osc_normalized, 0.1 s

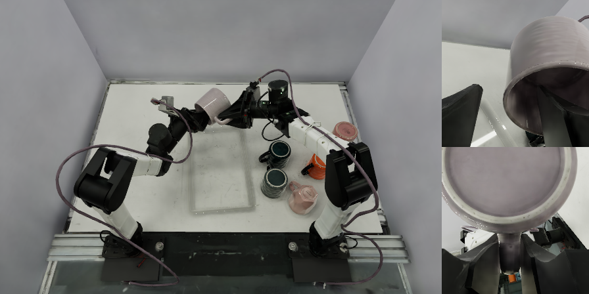R 352 6 269, 19 96 -21, -10 -20 -98, 15. L 411 76 226, 81 -55 18, -54 -60 60, 61. Camera -175 8 962, 51 1 -86, 0 -100 -1

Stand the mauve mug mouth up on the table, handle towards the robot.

[0.000, 0.000, 0.000, 0.000, 0.000, 0.000, 1.00, -0.001, -0.002, -0.003, -0.005, 0.000, 0.001, -0.45]
